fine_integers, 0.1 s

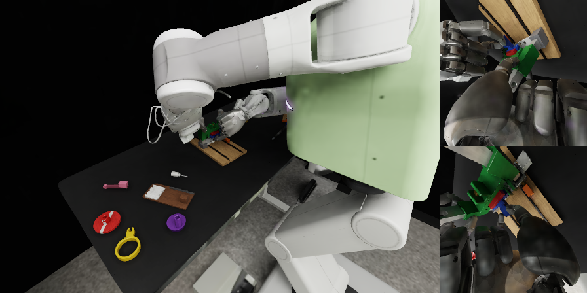R 439 14 76, 71 -6 -70, -15 -99 -7, 14, tips -41 -85 194, -41 -106 195, -24 -79 96, -4 -83 91, 16 -88 80. L 502 68 109, -8 -54 -84, 99 -12 -2, 30, tips -44 75 197, -44 115 197, -25 76 99, -5 79 94, 14 82 85. Camera -67 610 564, 53 -62 -57, -76 -65 0
43855,1430,7583,-28797,2572,-12200,1401,-4142,-8459,19373,-4100,-10583,19483,-2394,-7863,9607,-429,-8268,9075,1627,-8833,7957,50248,6796,10897,20219,17979,-6161,2961,-4423,7544,19672,-4436,11474,19732,-2484,7629,9938,-473,7872,9419,1412,8223,8452

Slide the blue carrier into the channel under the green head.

44153,1252,7723,-28777,2599,-12089,0,-4163,-8420,19394,-4119,-10636,19505,-2394,-7863,9608,-429,-8268,9075,1627,-8833,7957,50277,6830,10894,20219,17979,-6161,0,-4453,7477,19694,-4447,11504,19741,-2485,7630,9937,-477,7877,9412,1412,8223,8452
